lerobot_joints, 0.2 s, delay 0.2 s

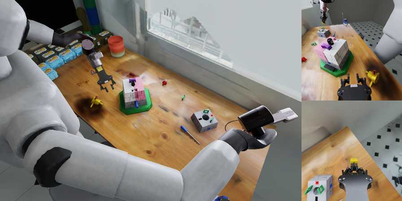R joints 58 55 -52 -53 105 50 -39, 573 -555 85, 43 -22 -88, -51 -86 -4, 12. L joints -79 63 111 -91 -46 -11 -55, 341 156 60, -14 -76 -64, -98 18 1, 29. Camera 49 -447 735, 45 43 -78, 69 -73 0
{"right_j1.pos": 57.8, "right_j2.pos": 54.6, "right_j3.pos": -52.5, "right_j4.pos": -53.0, "right_j5.pos": 104.9, "right_j6.pos": 50.2, "right_j7.pos": -38.9, "right_grip.pos": 17, "left_j1.pos": -78.6, "left_j2.pos": 62.9, "left_j3.pos": 111.0, "left_j4.pos": -90.6, "left_j5.pos": -46.1, "left_j6.pos": -11.1, "left_j7.pos": -55.4, "left_grip.pos": 41}

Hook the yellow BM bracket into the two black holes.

{"right_j1.pos": 47.1, "right_j2.pos": 67.0, "right_j3.pos": -49.4, "right_j4.pos": -76.8, "right_j5.pos": 111.0, "right_j6.pos": 42.0, "right_j7.pos": -37.6, "right_grip.pos": 0, "left_j1.pos": -78.6, "left_j2.pos": 62.9, "left_j3.pos": 111.0, "left_j4.pos": -90.6, "left_j5.pos": -46.1, "left_j6.pos": -11.1, "left_j7.pos": -55.4, "left_grip.pos": 41}
